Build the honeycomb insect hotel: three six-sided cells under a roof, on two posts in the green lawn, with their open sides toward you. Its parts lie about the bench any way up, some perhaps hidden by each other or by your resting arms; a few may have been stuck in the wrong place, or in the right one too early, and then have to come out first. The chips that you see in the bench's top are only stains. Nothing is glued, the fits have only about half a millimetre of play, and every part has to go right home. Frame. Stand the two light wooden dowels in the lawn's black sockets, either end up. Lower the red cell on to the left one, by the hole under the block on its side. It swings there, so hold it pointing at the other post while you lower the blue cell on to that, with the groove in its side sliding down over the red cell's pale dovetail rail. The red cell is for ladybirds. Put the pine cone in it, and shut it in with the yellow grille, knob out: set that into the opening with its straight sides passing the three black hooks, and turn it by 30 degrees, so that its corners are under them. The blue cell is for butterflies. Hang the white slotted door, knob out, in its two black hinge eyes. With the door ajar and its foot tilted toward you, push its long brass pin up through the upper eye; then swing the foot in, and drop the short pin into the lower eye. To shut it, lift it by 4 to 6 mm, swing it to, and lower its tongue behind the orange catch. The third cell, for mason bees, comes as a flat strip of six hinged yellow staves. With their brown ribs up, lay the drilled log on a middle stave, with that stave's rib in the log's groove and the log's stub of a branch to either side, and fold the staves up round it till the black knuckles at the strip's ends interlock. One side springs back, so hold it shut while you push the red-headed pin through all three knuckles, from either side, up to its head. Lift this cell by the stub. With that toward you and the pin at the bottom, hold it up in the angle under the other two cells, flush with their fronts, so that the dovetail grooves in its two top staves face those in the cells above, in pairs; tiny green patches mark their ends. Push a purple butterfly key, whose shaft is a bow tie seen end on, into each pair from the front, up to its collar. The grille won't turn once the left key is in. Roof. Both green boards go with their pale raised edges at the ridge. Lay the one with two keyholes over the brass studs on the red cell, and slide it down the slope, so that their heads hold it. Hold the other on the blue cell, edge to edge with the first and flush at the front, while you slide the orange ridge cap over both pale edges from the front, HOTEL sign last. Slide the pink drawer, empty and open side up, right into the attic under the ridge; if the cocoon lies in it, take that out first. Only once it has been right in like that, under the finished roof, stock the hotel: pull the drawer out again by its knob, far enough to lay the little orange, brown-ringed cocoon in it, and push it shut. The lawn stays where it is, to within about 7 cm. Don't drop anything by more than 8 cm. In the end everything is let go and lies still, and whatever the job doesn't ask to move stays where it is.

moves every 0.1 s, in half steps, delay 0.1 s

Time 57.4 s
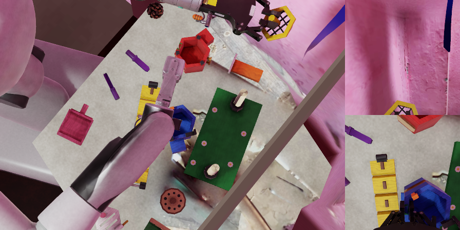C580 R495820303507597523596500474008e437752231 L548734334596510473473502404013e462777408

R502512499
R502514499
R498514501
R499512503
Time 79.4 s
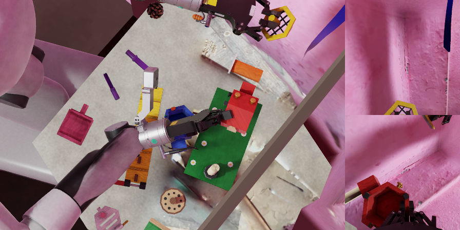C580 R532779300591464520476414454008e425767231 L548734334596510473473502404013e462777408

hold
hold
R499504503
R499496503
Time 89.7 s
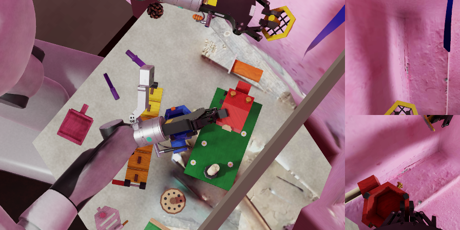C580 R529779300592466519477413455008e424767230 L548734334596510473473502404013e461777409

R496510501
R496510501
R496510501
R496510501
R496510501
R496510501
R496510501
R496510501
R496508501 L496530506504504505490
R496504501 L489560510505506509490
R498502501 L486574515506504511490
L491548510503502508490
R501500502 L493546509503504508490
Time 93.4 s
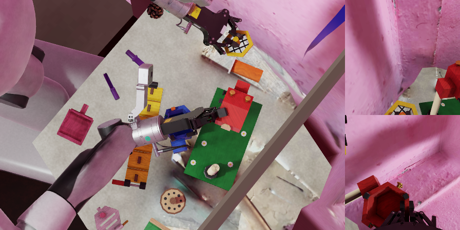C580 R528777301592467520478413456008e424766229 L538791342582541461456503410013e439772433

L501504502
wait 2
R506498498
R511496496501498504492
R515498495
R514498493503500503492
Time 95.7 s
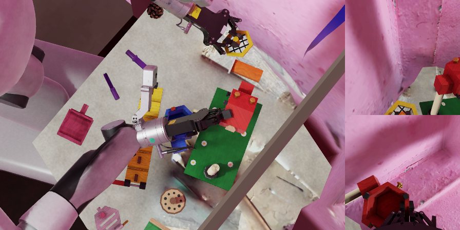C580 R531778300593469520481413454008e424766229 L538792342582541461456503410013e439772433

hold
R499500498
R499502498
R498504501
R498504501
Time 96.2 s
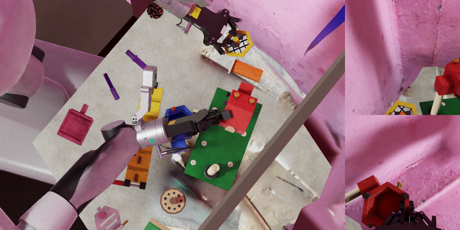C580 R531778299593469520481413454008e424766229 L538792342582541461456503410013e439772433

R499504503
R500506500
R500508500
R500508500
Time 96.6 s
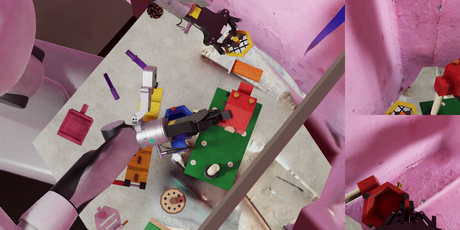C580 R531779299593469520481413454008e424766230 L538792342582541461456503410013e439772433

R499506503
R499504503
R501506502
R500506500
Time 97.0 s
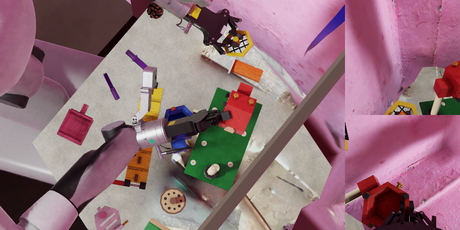C580 R531781299593469520481413454008e424767230 L538792342582541461456503410013e439772433

R498504501
hold
hold
hold
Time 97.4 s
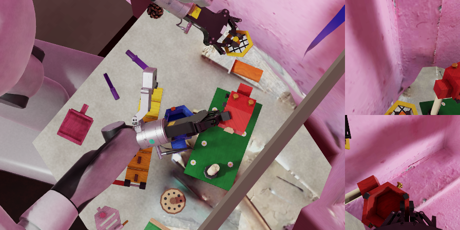C580 R531781299593469520481413454008e424767230 L538792342582541461456503410013e439772433

hold
R501502502
R503504501
R503504501498498501492
hold
R502506499
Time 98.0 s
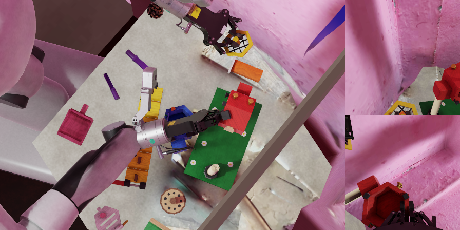C580 R531782300593469520481413454008e424767231 L538792342582541461456503410013e439772433

R502510499
R500514500
R500514500
R500512500
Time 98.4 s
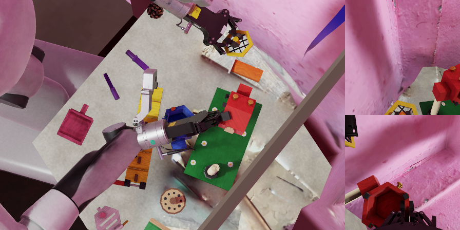C580 R531784300593469521481413455008e424768231 L538792342582541461456503410013e439772433

R500512500
R500514500
R500512500
R500510500
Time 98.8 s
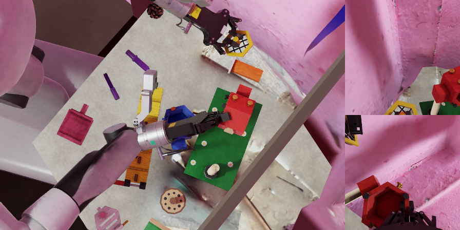C580 R531786300593468521481413454008e424769232 L538792342582541461456503410013e439772433

R500508500
R500508500
R500508500
R500508500
R500508500
R500500500500500500492
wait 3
R500500500500500500518
R500500500500500500518
R500500500500500500515
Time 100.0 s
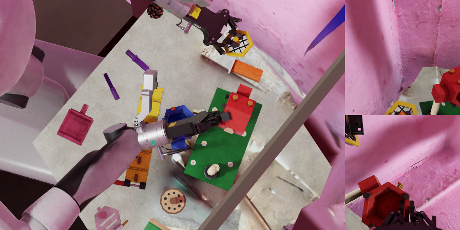C580 R531786300593468521481413454015e424769232 L538792342582541461456503410013e439772433

hold
hold
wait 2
R488502496
R477506495
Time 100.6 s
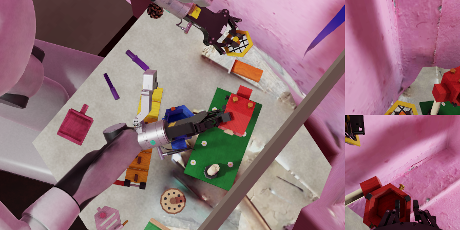C580 R531786300593468521481413454024e424769232 L538792342582541461456503410013e439772433

R475510494
R484506497
R487504498
R485504499
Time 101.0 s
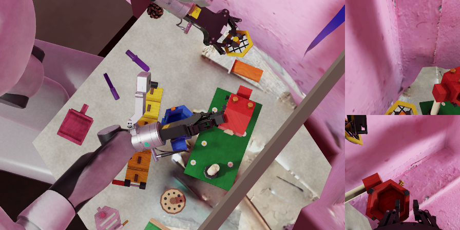C580 R527787299593468521481413454024e422769231 L538792342582541461456503410013e439772433

R484506497
R484506497e480512497
R484506497e478512497
R485508495
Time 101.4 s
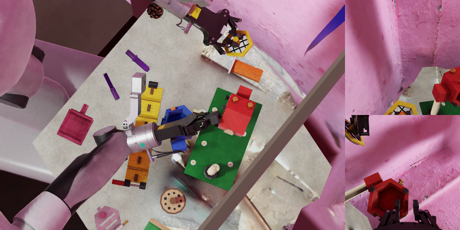C580 R524788299592468521480413454024e420770230 L538792342582541461456503410013e439772433

R493504498
hold
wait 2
R490506501499498515500
R482514502498498530500
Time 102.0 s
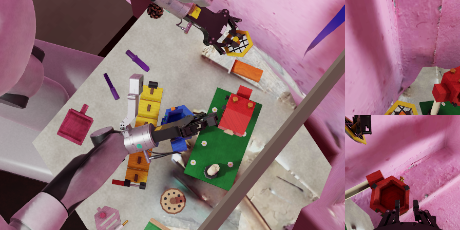C580 R523790299593471521483413454024e418770229 L538792342582541461456503410013e439772433

R478512499496498536500
R479512501496496536500
R481510500498496535500
R481512500498496535500
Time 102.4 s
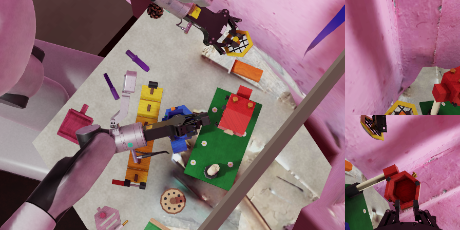C580 R519794299597497523508410457024e414765222 L538792342582541461456503410013e439772433

R481508500497496533500
R483508500495496534500
R484508502496498536500
R484506502497498533500e500480489
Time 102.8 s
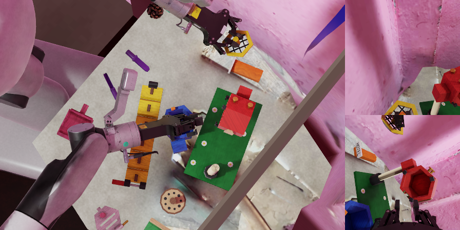C580 R514799299594525525533415460024e413759217 L538792342582541461456503410013e439772433

R482506504497496533500e501482491
R484510502498498535500
R484506503497498533500
R484508503497496533500
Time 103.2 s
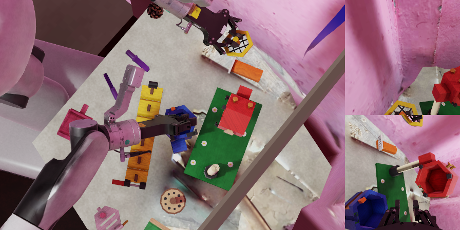C580 R510803300583550526556426462024e415755216 L538792342582541461456503410013e439772433

R485506505497496533500
R486506503497496533500
R487506505497496533500
R488508502497498533500
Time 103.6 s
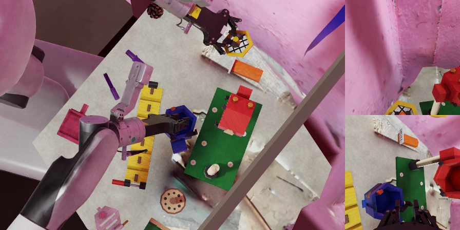C580 R505807300566571527575443466024e420750216 L538792342582541461456503410013e439772433

R487508505497496533505
R486510503495496534505
R486510503495498534500
R487510505498496535500
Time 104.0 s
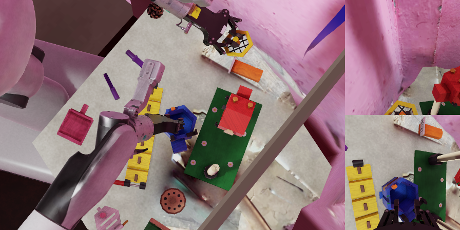C580 R500810301544586526588464469029e427745219 L538792342582541461456503410013e439772433

R494504502499498520500
R500502500496498514500
R488510502497498522500e531464516
R491506503497498522500e532460518
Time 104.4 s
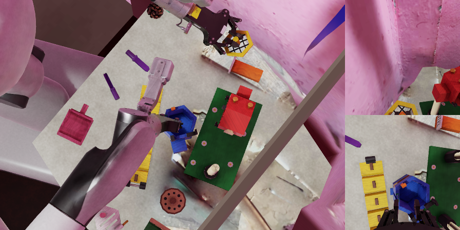C580 R497812302527593525594481471029e433740222 L538792342582541461456503410013e439772433

R499500498497498510500
R498502501499498509500
R490508501498498518500
R491508503497498520500
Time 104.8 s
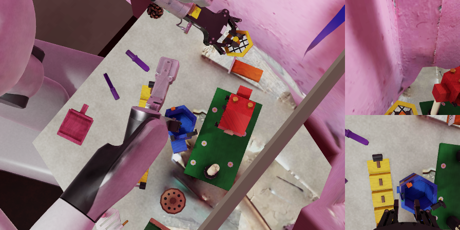C580 R495814302516596524596491472029e438735224 L538792342582541461456503410013e439772433

R494504502497498516500
R499500503500500506500e514476510
Re506482504
R503498497
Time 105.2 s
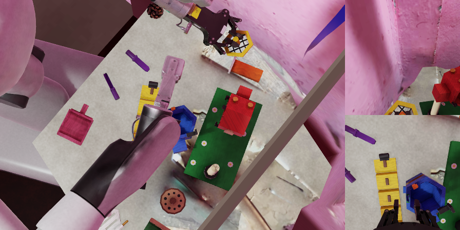C580 R494815302507597524596500472029e441732227 L538792342582541461456503410013e439772433

hold
hold
hold
hold
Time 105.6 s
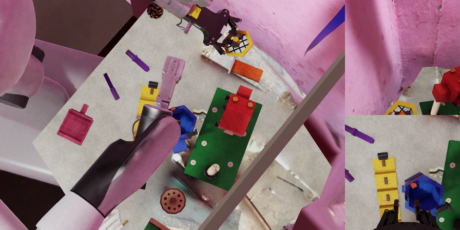C580 R494815302507597523596500472029e441731228 L538792342582541461456503410013e439772433

R503512501498498501500
R503524503
R503526503
R503524501
R503514501e508494510
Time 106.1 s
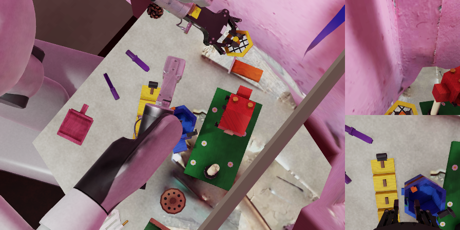C580 R495818303507597523596500473029e442732229 L538792342582541461456503410013e439772433

R501514502e510490509
R506512498
R504514501
R503516501498500501500
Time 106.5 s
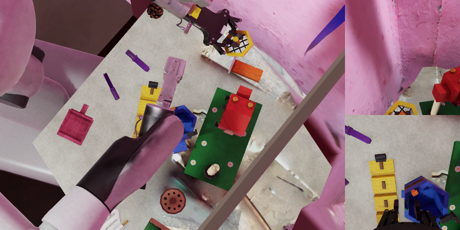C580 R495821303507597523596500473029e443731230 L538792342582541461456503410013e439772433

R499514503
R500508500
hold
R499502498500500500470
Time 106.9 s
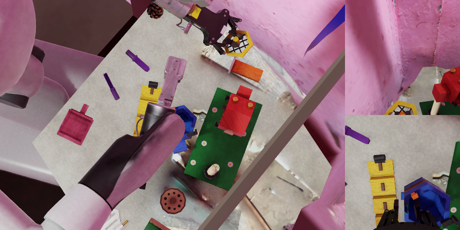C580 R495823304506597522596500474029e444732231 L538792342582541461456503410013e439772433

R499502498500500500470
R499502498500500500482
R499502498500500500493
R499502498500500500492
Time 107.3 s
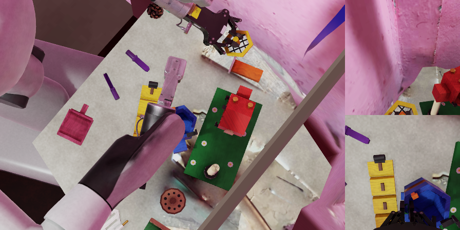C580 R495823304506597522596500474008e444732231 L538792342582541461456503410013e439772433

R499502498500500500492
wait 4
R500476494499502496492
R500452489499504492492
R507440478501506478492
R509448467500510470492
R503456461499512468492
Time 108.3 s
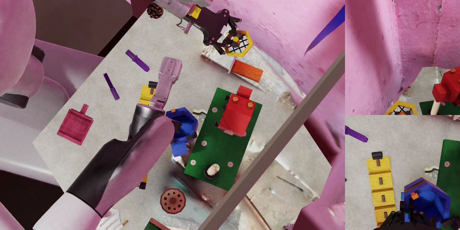C580 R496815300517596521595489471008e439730225 L538792342582541461456503410013e439772433

R499460460501512466492e439502447
R496462459500512464492e436502451
R497462456498512465492
R497464461501512466492
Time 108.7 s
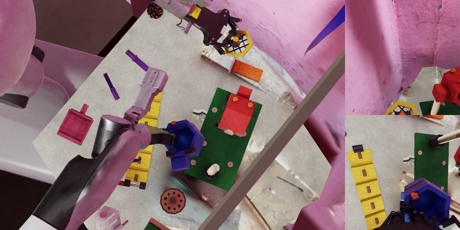C580 R497806292544588517586464463008e427732215 L538792342582541461456503410013e439772433

R499464462501512466492
R505468473501512466492
R511470483498512465492
R513476495499512467492e489520500
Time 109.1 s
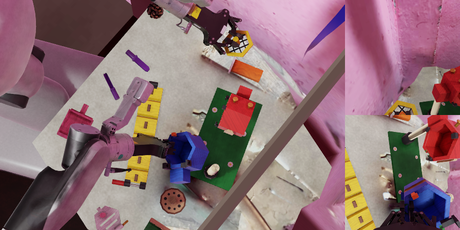C580 R499799284567573511569443456008e416736210 L538792342582541461456503410013e439772433

R517478505501512466492e502522506
R520478508499510467492
R519482510499510467492
R520480510501510466492
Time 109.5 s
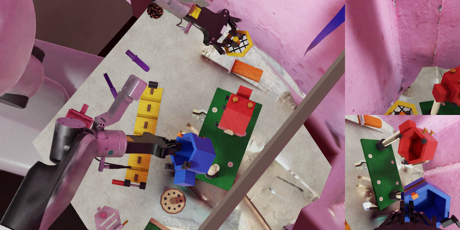C580 R504792284585552503547426452008e415742211 L538792342582541461456503410013e439772433

R519484510499510468492
R522482509499512467492
R523484511501512466492
R530488506499510467492
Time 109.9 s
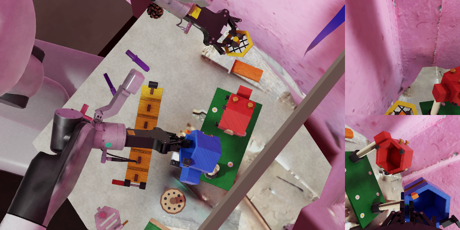C580 R509787285596528495521416449008e418752216 L538792342582541461456503410013e439772433

R536490504499510467492
R543490502499512467492
R546494503499512468492e506560547
R529498503500506481492e491552533
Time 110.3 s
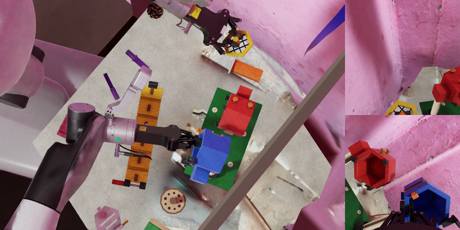C580 R517783285599502487495414450008e421760223 L538792342582541461456503410013e439772433

R522512503500506489492
R527506503500506487492
R526502508500504487492
R520504508499502492492e489536527
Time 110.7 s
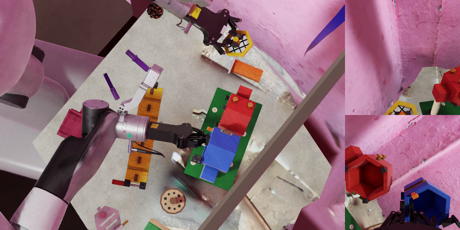C580 R523784286598491483484415451008e422768229 L538792342582541461456503410013e439772433

R512508509e479538524
R506518504
R508510506
R511504507
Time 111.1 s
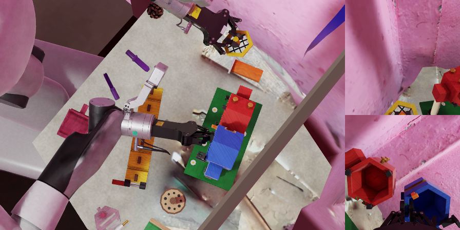C580 R525786287598489482482415451008e420773233 L538792342582541461456503410013e439772433

R512506509e492522520
R508502506e485524518
R502506499
hold
